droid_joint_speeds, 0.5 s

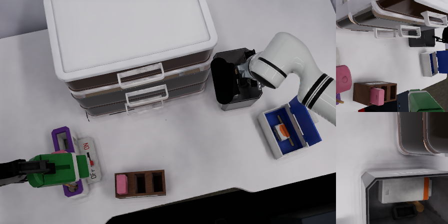R joints 48 99 -121 -59 34 70 -48, 466 -253 120, 34 -17 -93, 94 2 34, 54. L joints -21 -60 95 78 -120 -91 -5, 279 230 336, -1 -71 -71, -1 -71 71, 33. Camera 159 27 978, 27 -6 -96, -21 -98 0

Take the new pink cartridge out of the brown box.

[-0.04, -0.03, 0.01, -0.08, 0.03, 0.01, 0.02, 0.13, 0.00, 0.00, 0.00, -0.01, 0.00, -0.01, 0.01, 1.00]
